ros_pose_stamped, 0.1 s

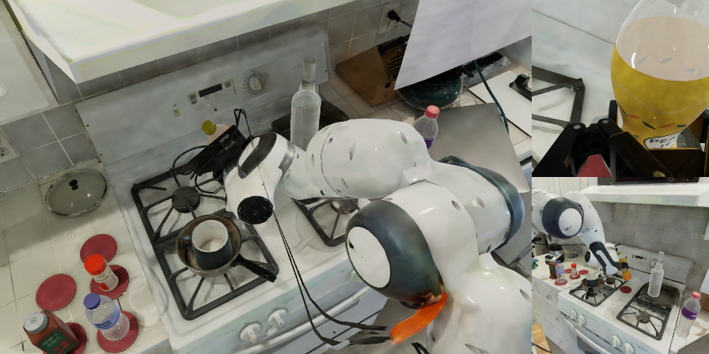R 714 215 160, 89 3 -45, 27 -83 48, 62. Camera -4 260 959, 60 -11 -79, -18 -98 0
pose: {position: {x: 0.7136, y: 0.2147, z: 0.1600}, orientation: {x: 0.814, y: 0.253, z: 0.504, w: 0.138}}
gripper: {position: 0.0615}

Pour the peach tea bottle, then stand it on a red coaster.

pose: {position: {x: 0.6556, y: 0.2075, z: 0.1804}, orientation: {x: 0.770, y: 0.327, z: 0.506, w: 0.211}}
gripper: {position: 0.0211}
